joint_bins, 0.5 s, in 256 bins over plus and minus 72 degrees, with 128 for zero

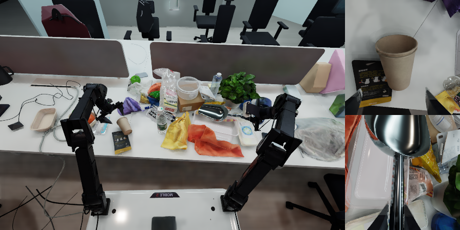R joints -34 108 103 -78 -43 -116, 380 -420 199, 45 52 -73, 89 -22 39, 17. L joints 5 126 118 -81 17 -25, 436 287 115, 4 -28 -96, 49 -83 26, 77. Camera -128 -14 840, 63 -3 -78, -3 -100 2

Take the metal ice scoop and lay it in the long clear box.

136 123 104 154 141 131 0 124 127 107 150 127 125 215
